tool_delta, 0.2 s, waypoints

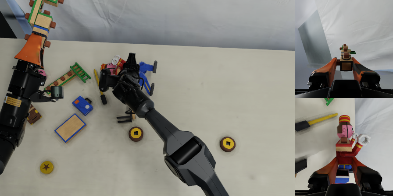R -58 881 551, 1 73 68, 12 -68 73, 39. L -257 549 432, 28 -37 88, -23 87 44, 42. Camera 989, 0 89 46, 100 0 0

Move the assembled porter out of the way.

R484538508489504508461 L500500500500500500458
